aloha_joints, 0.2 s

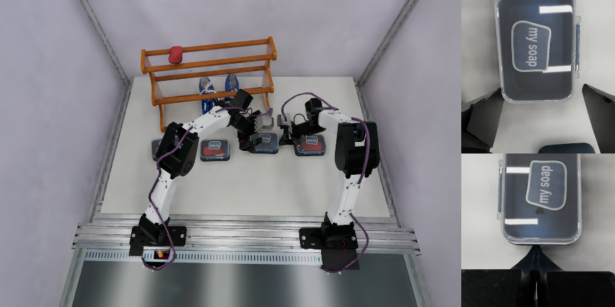R joints 4 119 79 -43 -53 -82, 382 -160 29, 0 80 -59, 100 -1 -1, 0. L joints -35 131 106 -40 33 48, 385 -45 45, -2 -65 -76, -100 1 2, 94. Camera -163 29 960, 47 2 -88, 2 -100 -1
[-0.606, 2.282, 1.847, -0.702, 0.574, 0.838, 1.00, 0.069, 2.085, 1.378, -0.753, -0.924, -1.428, 0.00]

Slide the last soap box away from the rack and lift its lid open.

[-0.613, 2.301, 1.884, -0.705, 0.563, 0.824, 0.74, 0.070, 2.111, 1.408, -0.765, -0.925, -1.438, 0.00]
